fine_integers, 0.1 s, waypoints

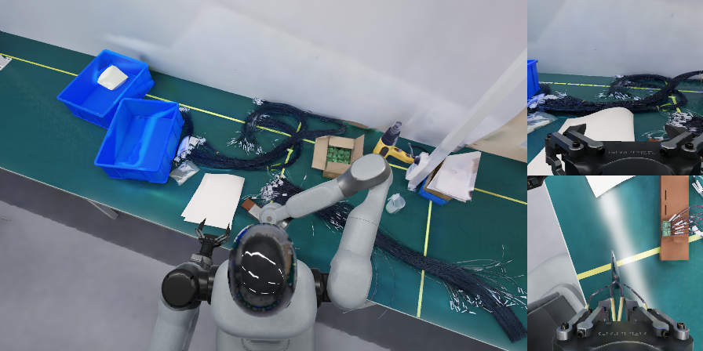R 241 8 115, 2 9 -100, 79 -61 -4, 18. L 306 208 168, 95 -18 -24, -18 -98 1, 102. Camera -119 -12 1398, 46 2 -89, 3 -100 -1
24148,766,11514,-27497,-13542,-885,1818,30557,20821,16845,23776,-2060,18569,10180

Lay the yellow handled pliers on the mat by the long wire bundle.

33036,1260,9047,-27077,-12911,-2163,0,30557,20821,16845,23776,-2060,18569,10180
